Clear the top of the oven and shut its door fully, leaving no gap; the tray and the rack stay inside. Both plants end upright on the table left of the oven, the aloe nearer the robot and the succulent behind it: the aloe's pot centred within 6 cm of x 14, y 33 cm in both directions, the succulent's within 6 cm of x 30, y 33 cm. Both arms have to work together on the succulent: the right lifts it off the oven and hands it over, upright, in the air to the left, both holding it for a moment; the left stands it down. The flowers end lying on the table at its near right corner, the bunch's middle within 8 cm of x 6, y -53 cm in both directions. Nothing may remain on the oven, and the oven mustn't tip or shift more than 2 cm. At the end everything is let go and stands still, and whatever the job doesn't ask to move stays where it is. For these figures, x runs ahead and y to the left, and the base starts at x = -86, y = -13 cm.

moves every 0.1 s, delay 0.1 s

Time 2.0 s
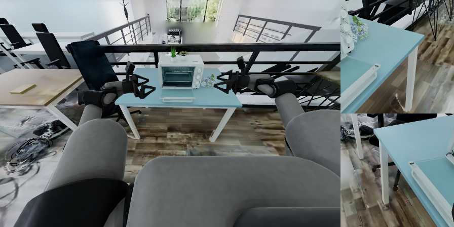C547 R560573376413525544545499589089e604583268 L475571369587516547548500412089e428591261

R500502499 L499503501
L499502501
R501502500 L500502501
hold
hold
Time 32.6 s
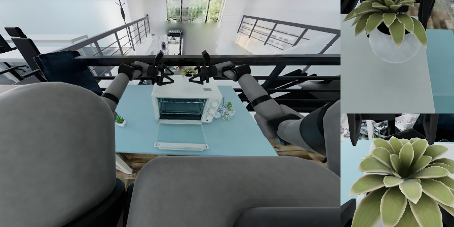C547 R525570386404528503503500600061e592568295 L505570385596529499499499400089e438564297

hold
hold
hold
hold
L514503500
L527504500
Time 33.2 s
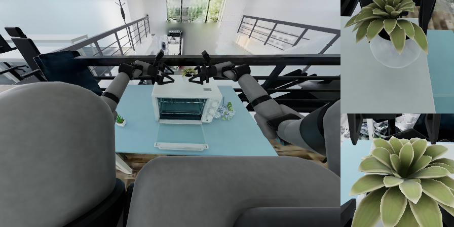C547 R525570386404528503503500600061e592568295 L506569386596529499499500400089e439564297

L532503500
L519499500
L512498502500500500495
L512500502500499500495
L516500501500500500491
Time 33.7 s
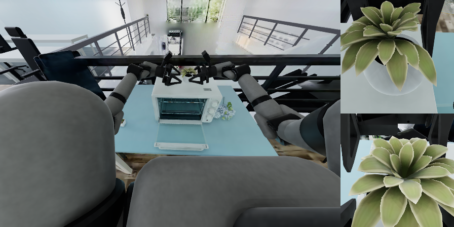C547 R525570385404528503503500600061e592568295 L516570385596529498498500400086e443565299

L513502500499500500492
L510500501499499500495
L507500502
L507501501
L508500501
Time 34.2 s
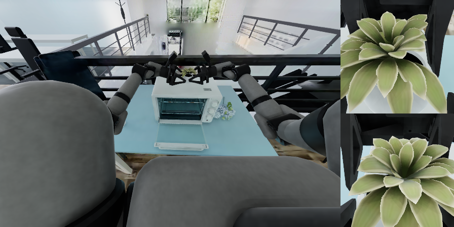C547 R525570385404528503503500600061e592568295 L521571385596529498498500400076e445565300

L508500501
L505500501
L502500500500500500495
L500500501500500500495
L500500501499500500491
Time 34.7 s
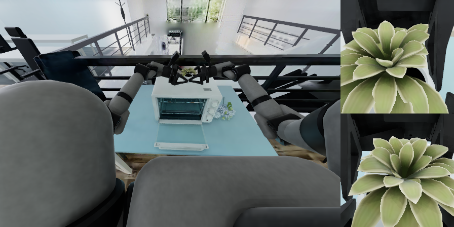C547 R525570385404528503503500600061e592568295 L524571385596529498498500400073e446565301

L500500501499499500491
L500500500500499500491
L499501500500500500491
L499500501500500500491
L499500500500500500491
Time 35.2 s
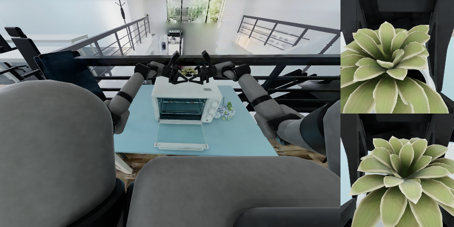C547 R525570386404528503503500600061e592568295 L524571385596529498498500400060e446565301

L499501500500500500495
L499501500500500500495
L500500500500500500495
L500500500500500500506
hold
